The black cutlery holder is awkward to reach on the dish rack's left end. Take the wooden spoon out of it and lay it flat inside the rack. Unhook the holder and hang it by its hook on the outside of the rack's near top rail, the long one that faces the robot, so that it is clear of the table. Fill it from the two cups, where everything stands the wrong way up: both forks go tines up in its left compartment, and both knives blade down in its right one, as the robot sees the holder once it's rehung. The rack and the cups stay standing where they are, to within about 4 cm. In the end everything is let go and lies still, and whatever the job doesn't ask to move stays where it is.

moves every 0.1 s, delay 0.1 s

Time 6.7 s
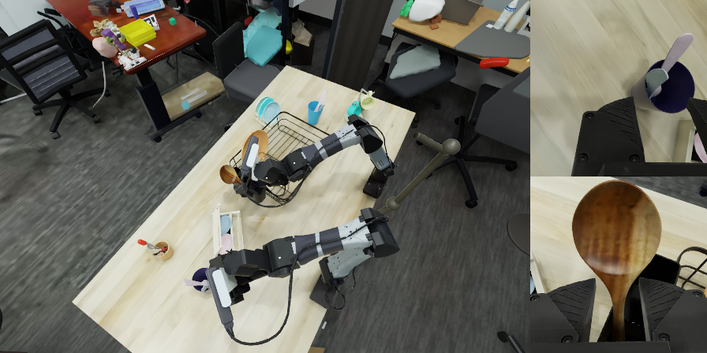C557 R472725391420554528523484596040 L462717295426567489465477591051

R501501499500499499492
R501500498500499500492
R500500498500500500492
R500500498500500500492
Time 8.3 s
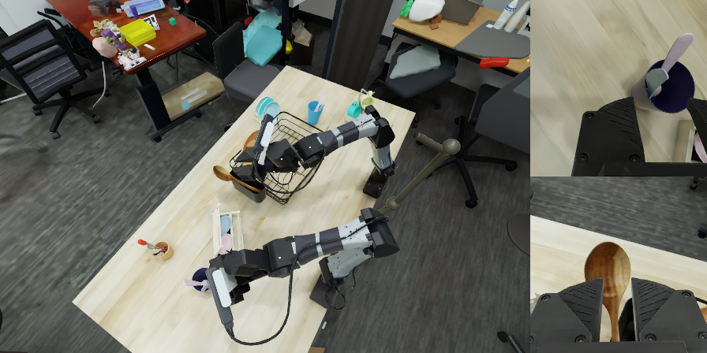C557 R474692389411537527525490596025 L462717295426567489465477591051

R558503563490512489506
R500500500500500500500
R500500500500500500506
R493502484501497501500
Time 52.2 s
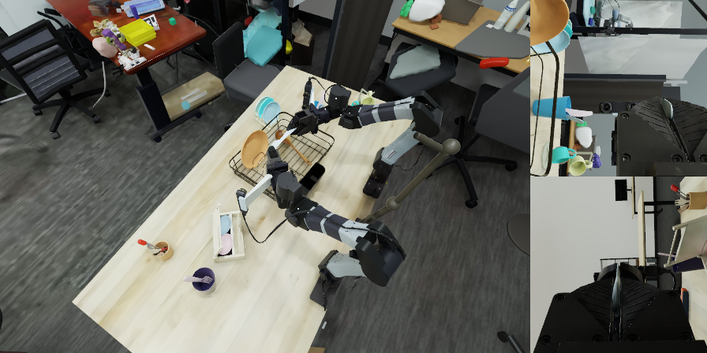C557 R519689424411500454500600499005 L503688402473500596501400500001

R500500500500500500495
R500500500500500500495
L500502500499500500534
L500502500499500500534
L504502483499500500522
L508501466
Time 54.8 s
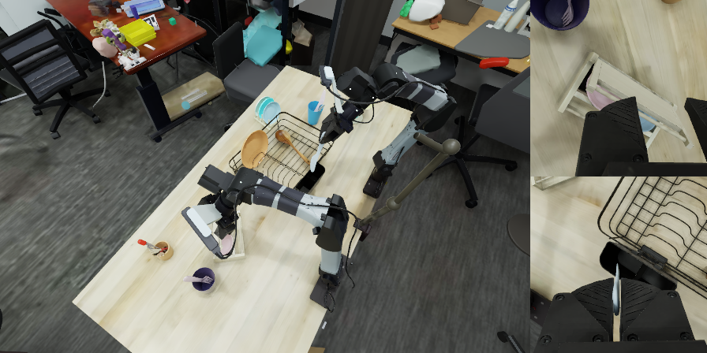C557 R544682403443580483504523597005 L454710336452586483435479573047

R512518517522501489495 L476511432461474491500
R512510515514502492495 L478510431461475491500
R513506514508502495495 L487513435470481493500
R512504511505501495495 L496516440477487494500
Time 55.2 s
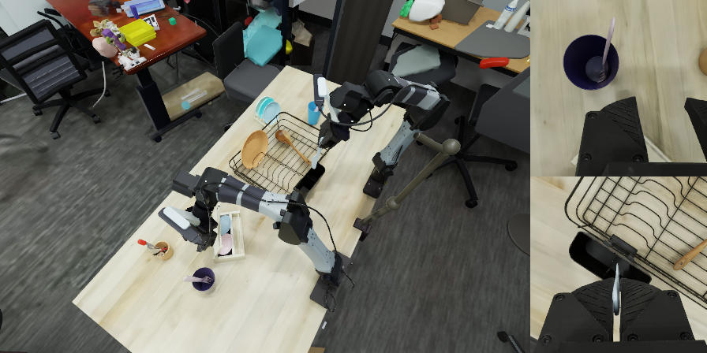C557 R544686405449586499504504600005 L441716322465578448420504561047

R511506507504500495495 L505507455485492496500
R511506506503500495495 L503499472489495499500
R509505505503500496495 L502493485492498500500
R507503503502500497495 L504493489492499499500
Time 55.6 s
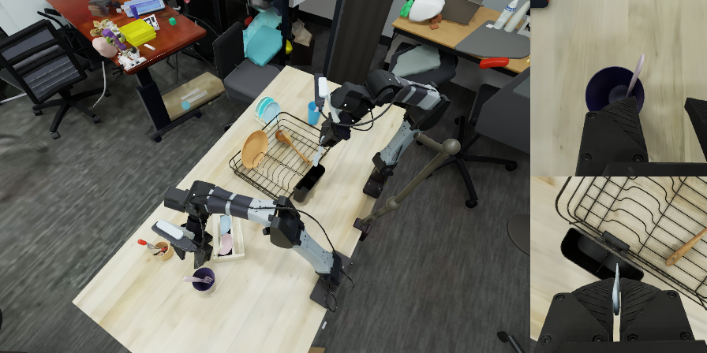C557 R546687406451587502505501600005 L440721311472574438416513553047

R504502502 L505494490493499499500
L505494490493499498500
L505495491494499498500
L505495493495499499500
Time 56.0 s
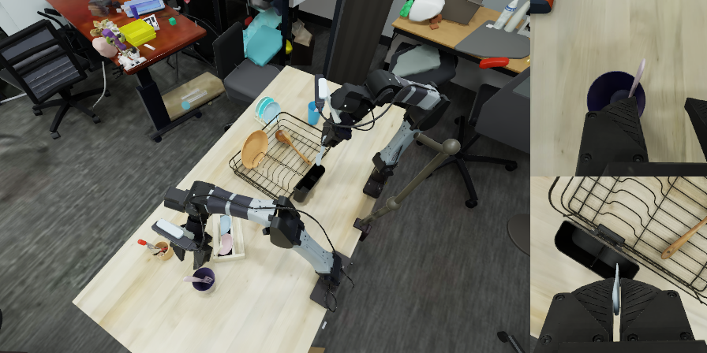C557 R547688407453588503505499600005 L440720310472572436416514552047

L503497496497499499500
L502499498
hold
hold
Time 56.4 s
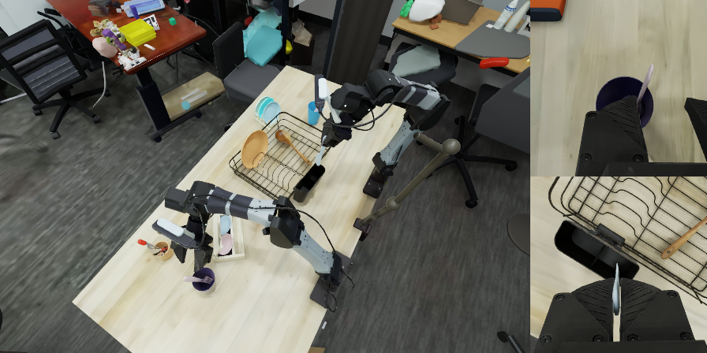C557 R547688407453588503505499600005 L441719309474570433416517551047

hold
hold
hold
hold
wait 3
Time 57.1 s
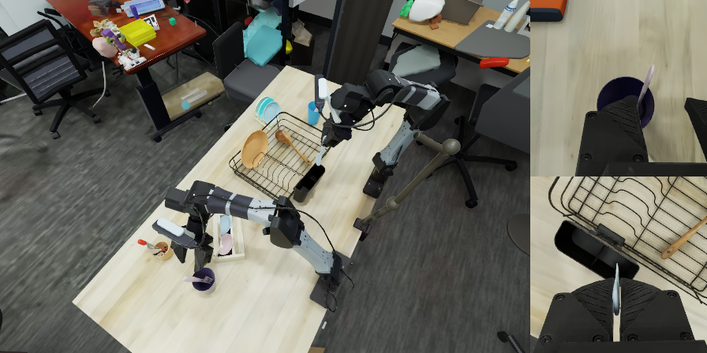C557 R547688407453588503505499600005 L441719308474569433416517551047

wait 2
R500507500499500500495 L500502499504503498500
R501514501498500500495 L500502496507506496500
R503528505496500501495 L500503494510509493500
R505538507494499503495 L502501491513511491500
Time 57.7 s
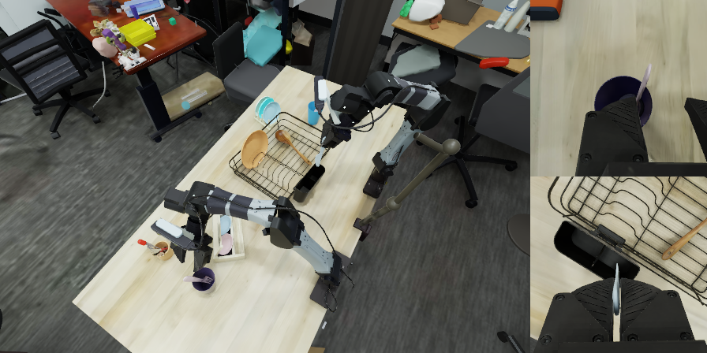C557 R548691407453588503505499600005 L440720308474572435417518553047

R503532507493499505495 L502496493512510493500
R499530504492498507495 L502494495513512494500
R495530503492498509495 L502494498514513494500
R496529502493498507495 L501494499514512495500
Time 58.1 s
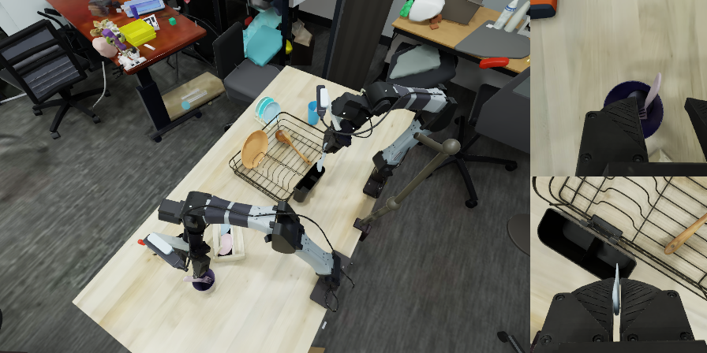C557 R551703411452588499506504600005 L441722304477580445423519561047

R497527501493498507495 L499499497511510497500
R494522500493497508495 L496502497508508499500
R496520500494498507495 L496502499506507501500
R496514500495498505495 L496505498505505501500
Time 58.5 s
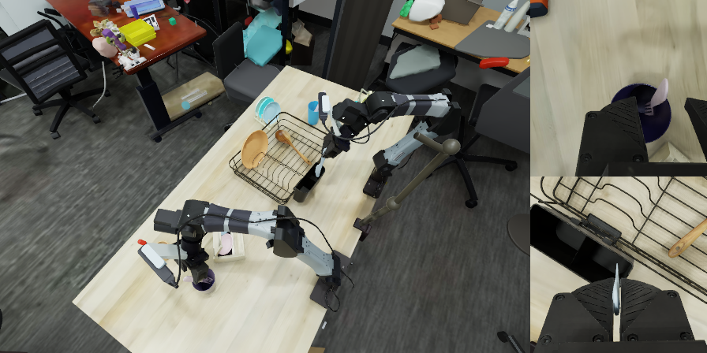C557 R552713413448586496507509599005 L441725302479586453428519567047

R495509498496497505495 L495505497504504502500
R496507498496498504495 L494503496503503503500
R498508498497498503495 L495503496503502503500
R499507498497498502495 L496501497503502503500
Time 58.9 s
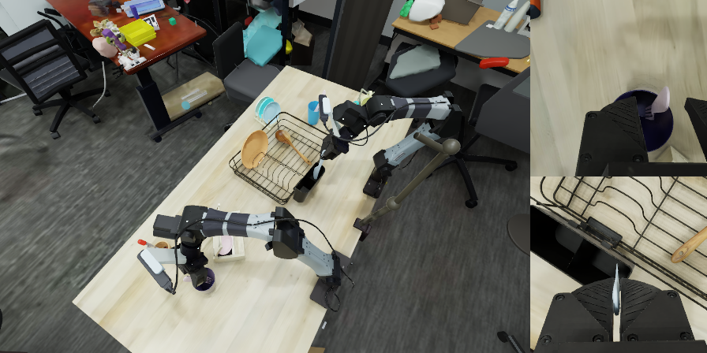C557 R552716414445583493505512599005 L440728301479587455430519569047

R499505499497499501495 L496500497503502503500
R500504499 L496501497503502503500
R500504498 L496501496502502503500
R501504498 L497501497502502503500
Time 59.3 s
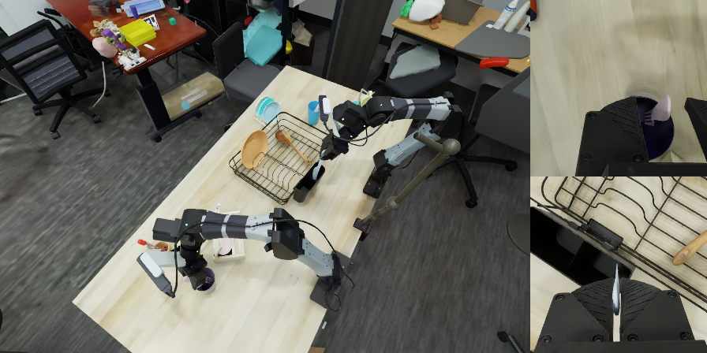C557 R551716414444583492505513599005 L439731300479587456430518569047

R501504498 L498498498502502503500
R501504499 L498495499502502503500
R501502499 L498492499502502503500
L499492499502501503500
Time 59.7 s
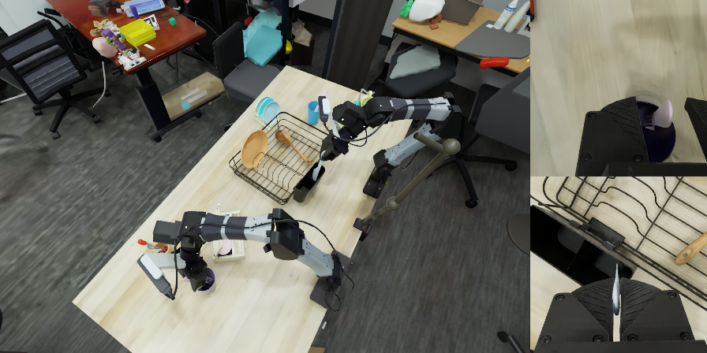C557 R551717414445583491505514599005 L439733299479587456430518569047

L499492499502501503500
L499492499502501503500
L500493500502501503500
L500494500
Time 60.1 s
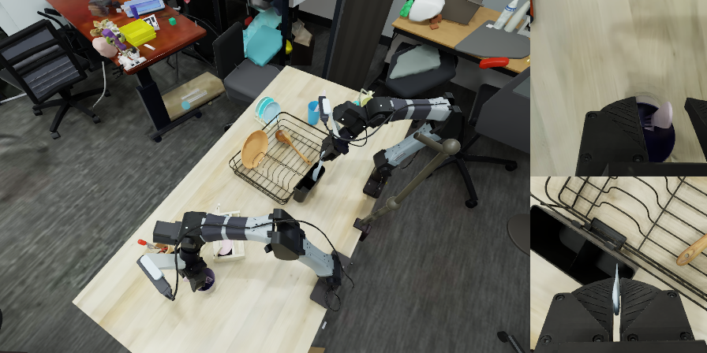C557 R551717413444582490504515599005 L439732299477587456430517570047

L500498501
hold
L500503501
hold
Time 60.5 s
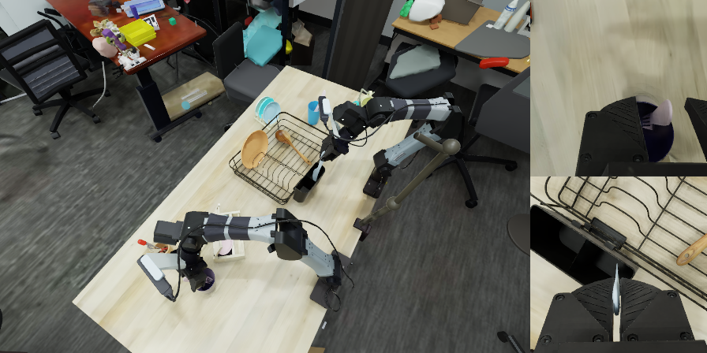C557 R552717413444583490504515599005 L439730299475587458430514570047

hold
hold
R500500500501500500523 L500501500500500499460
R500500500501500500523 L500501500500500499460
R500500500501500500517 L500501500500500499473
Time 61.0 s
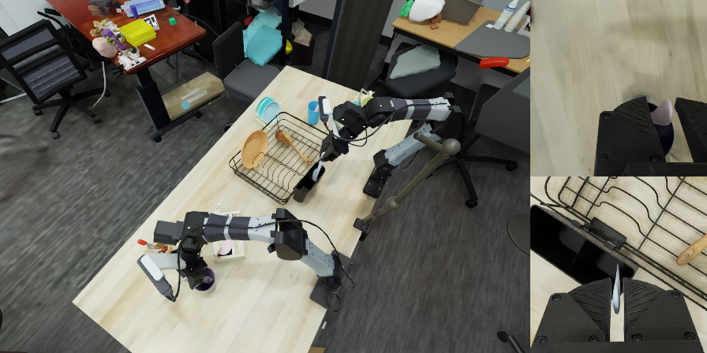C557 R552717413444582490504515599019 L439730299475587458430514570017

L500501500500500499494
L500501500500500500495
L499501500500500500495
L499500500500500500495
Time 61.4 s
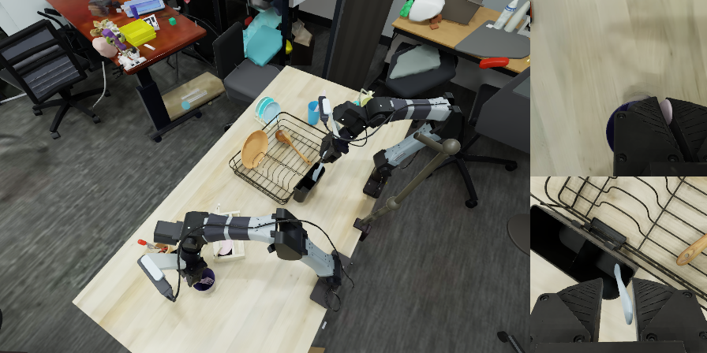C557 R552717413444583490504515599027 L439730299476587458430515570006

R508483502 L502485500499500503495
R516467503 L506470501498500506495
R518452506495501502500 L511447501497500510495
R517445508489502504500 L515426501495499514495
R507462510479504504505 L517414500494499517495
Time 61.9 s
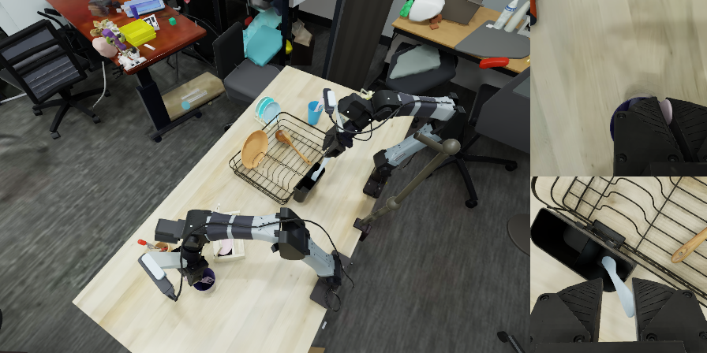C557 R553707416441580491506516599027 L441725299473586458430513570006

R498479505470502503505 L517412500493498518495
R489489501463501505505 L513432513499500517495
R482486497460500508500 L508452526506501517495
R478481494458499512505 L500477545515504516495
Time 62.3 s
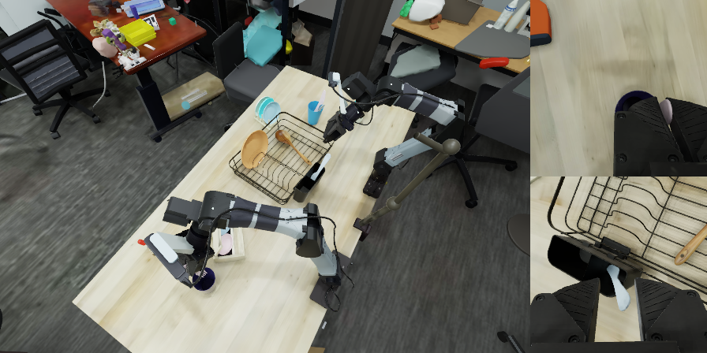C557 R553701424436574479517540590033 L444699301457579456429501571006

R476477494458500514500 L492492561524507518495
R475476497457501515505 L487501572530510519495
R474474500456503515500 L483500577533511521495
R474473502456503515500 L483493579535512522495
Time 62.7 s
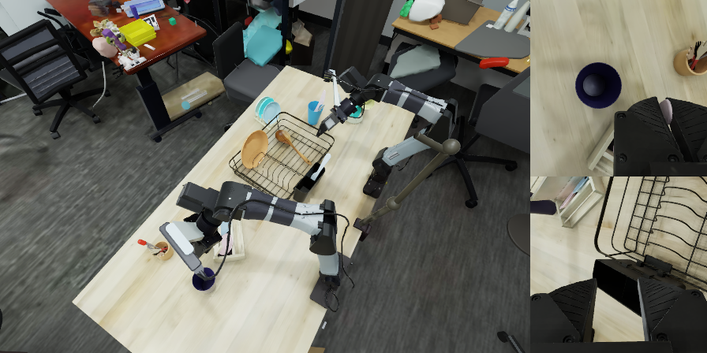C557 R546698427427555460517572568040 L445699316445579474435479573006

R474471504457503515500 L486486581537513523495
R477470506461503514505 L493480581538515523495
R480470507466502513505 L499476582538516522495
R482469507471502512500 L506471582538518520495
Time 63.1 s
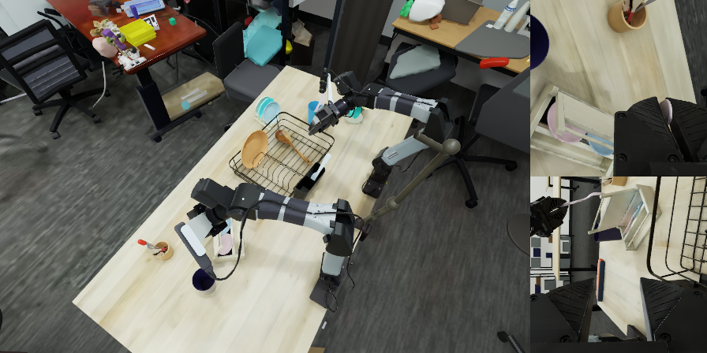C557 R539696430418529451513594533044 L445702337433574506449448568006

R485469507475501511500 L512467582538520519495
R486472505480501510500 L522466578538522518495
R486475503484500509500 L530465575537523516495
R490480501489499506500 L540464570536525515495
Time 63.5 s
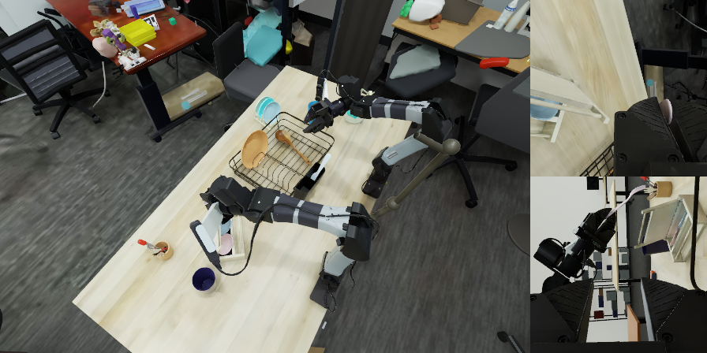C557 R534692433413509451506599508045 L452701357429559539466423554006

R494484499494498505500 L546461566535527515495
R498488498497498503500 L557462559534530514495
R499493497498498502500 L565462554533531513495
R499498497 L574462550532533512495
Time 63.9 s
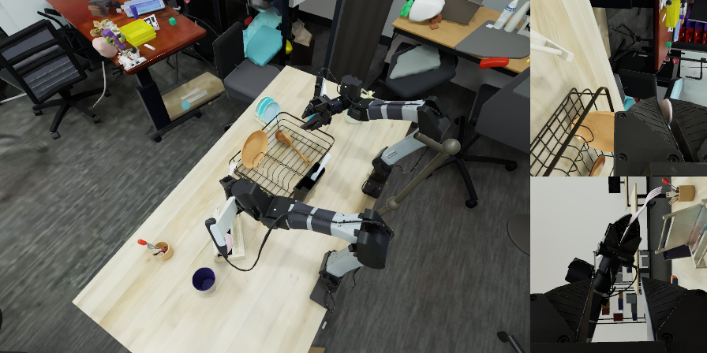C557 R532688434413502451501600502045 L466699374439538569482408535006

R499500497 L581461546531534512495
R499502497 L580462548528532511495
R500502498 L578464549525528511495
R500501498 L562466548519519510495
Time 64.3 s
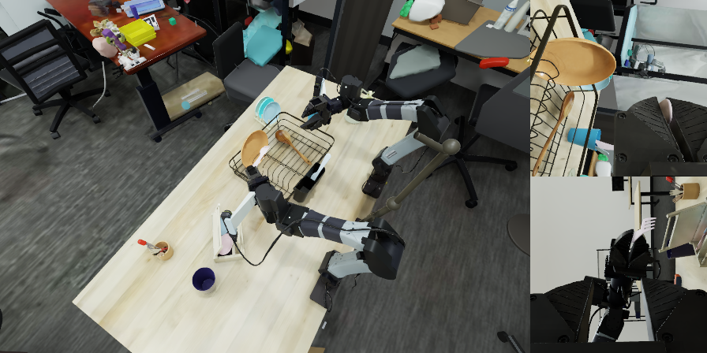C557 R532688434413501450501600501045 L488696388461517591492401515006

L546470543514511508495
L524473525511503507495
L507480510508499505495
L498485502506498504495
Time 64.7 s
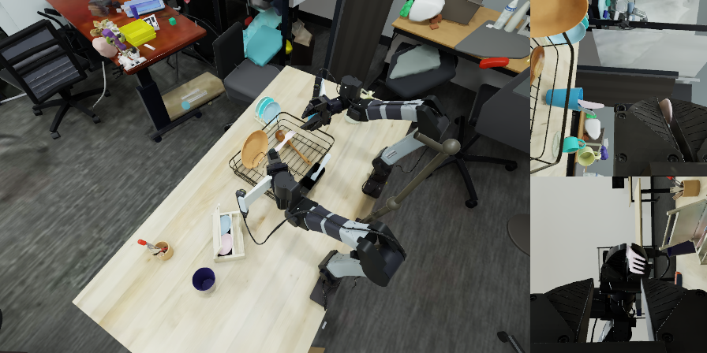C557 R532688433414501450501600500045 L504692402476506597498400506006

L497488500505498503495
L499489501505499503495
L500489501505500503495
L501490501505500503495
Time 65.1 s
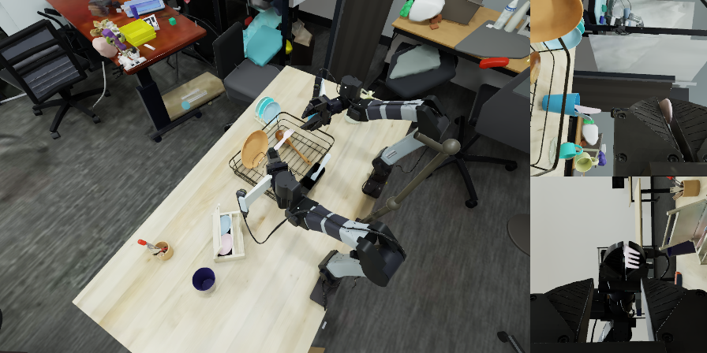C557 R532688433414501450501600500045 L503690402473504596499400504006

L502493501503501502495
L502497500
hold
L502503500
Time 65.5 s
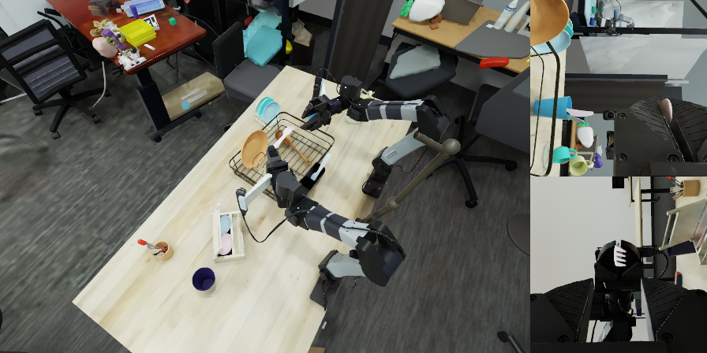C557 R532688433414501450501600500045 L503688402473500596502400500006

L502504500
L501503500
hold
hold
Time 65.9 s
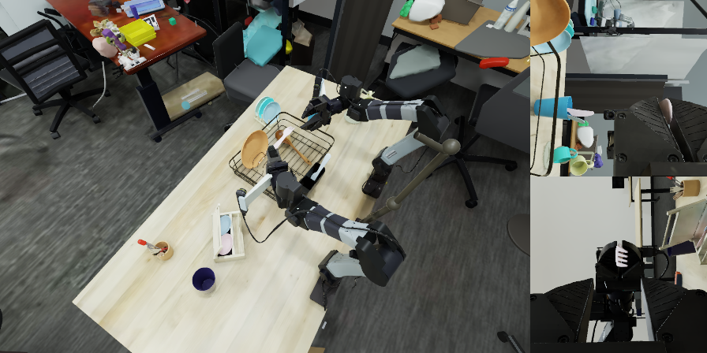C557 R532688433414501450501600500045 L503688402473500596501400501006

hold
R493501491
R485501482500502501500
R477501474499503501500
R474501477499506501500
R475498486498508502500
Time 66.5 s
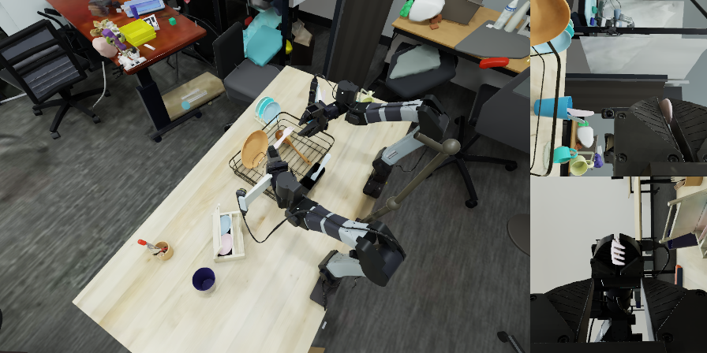C557 R528689424416501446501600500045 L503688402473500596501400501006

R475497495498508502500
R477497500498508502500
R479495502499507502500
R482490502500505503500
